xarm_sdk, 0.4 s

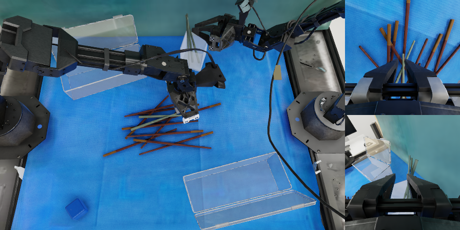R 277 -94 149, 40 90 -15, 86 -43 -29, 18. L 52 -37 47, 2 -4 -100, -94 -34 0, 12. Camera -316 4 798, 42 -2 -91, -2 -100 1
right.set_servo_cartesian([277.2, -93.9, 149.4, -117.7, -70.9, 2.6])
right.set_gripper_position(273)
left.set_servo_cartesian([51.7, -37.0, 47.1, -179.8, -2.5, -70.2])
left.set_gripper_position(176)

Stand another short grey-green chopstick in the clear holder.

right.set_servo_cartesian([262.2, -143.6, 202.3, -124.6, -73.3, 7.9])
right.set_gripper_position(274)
left.set_servo_cartesian([52.4, -42.6, 30.5, -179.7, -2.4, -70.5])
left.set_gripper_position(166)
